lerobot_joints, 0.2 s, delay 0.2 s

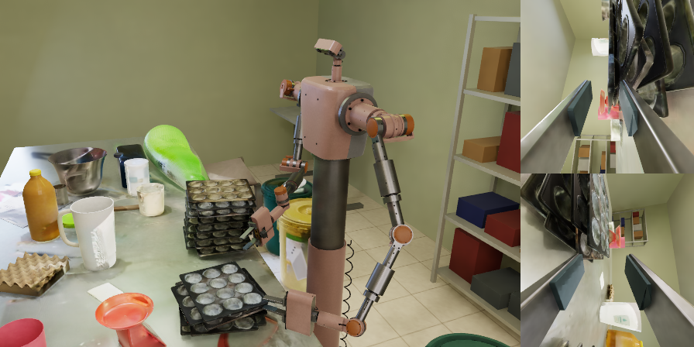R joints 105 -105 -136 -61 -77 13 -3, 449 140 155, 81 55 -18, 21 1 98, 44. L joints -90 -58 117 -39 12 -74 57, 486 486 113, 71 -70 1, 0 -2 -100, 29. Camera 949 1675 1035, -32 -88 -34, -94 35 0
{"right_j1.pos": 105.3, "right_j2.pos": -104.9, "right_j3.pos": -136.1, "right_j4.pos": -61.0, "right_j5.pos": -77.5, "right_j6.pos": 13.5, "right_j7.pos": -2.8, "right_grip.pos": 57, "left_j1.pos": -89.9, "left_j2.pos": -57.8, "left_j3.pos": 117.1, "left_j4.pos": -39.1, "left_j5.pos": 11.9, "left_j6.pos": -74.4, "left_j7.pos": 57.0, "left_grip.pos": 37}

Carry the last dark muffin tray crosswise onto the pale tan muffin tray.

{"right_j1.pos": 107.1, "right_j2.pos": -104.1, "right_j3.pos": -139.8, "right_j4.pos": -60.2, "right_j5.pos": -77.3, "right_j6.pos": 15.9, "right_j7.pos": 0.5, "right_grip.pos": 54, "left_j1.pos": -90.7, "left_j2.pos": -58.5, "left_j3.pos": 117.4, "left_j4.pos": -39.0, "left_j5.pos": 12.2, "left_j6.pos": -73.5, "left_j7.pos": 57.0, "left_grip.pos": 0}
